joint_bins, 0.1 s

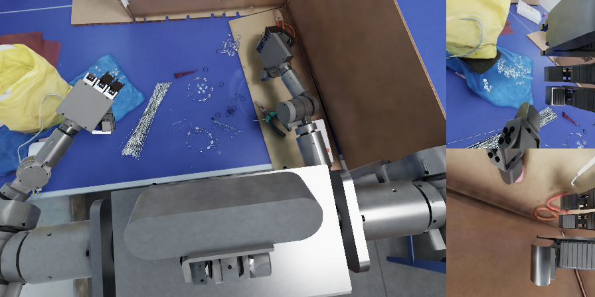R joints -101 122 -108 99 -13 -19 97, 542 -285 52, 29 -68 -68, -95 -10 -31, 72, tips -58 -52 145, -81 -137 145, -56 -154 142, -5 -90 64. L joints -64 -20 -89 135 -106 6 -103, 381 310 169, 21 13 -97, 95 -25 17, 22, tips -57 92 119, -57 117 115, -34 140 123, -11 105 32. Camera 65 -2 910, 17 -2 -99, -12 -99 0

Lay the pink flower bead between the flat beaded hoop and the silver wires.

128 128 128 128 128 128 128 155 128 128 128 128 128 128 128 128 128 128 128 128 128 128 128 128 128 128 128 46 128 128 128 128 128 128 128 128 128 128 128 128
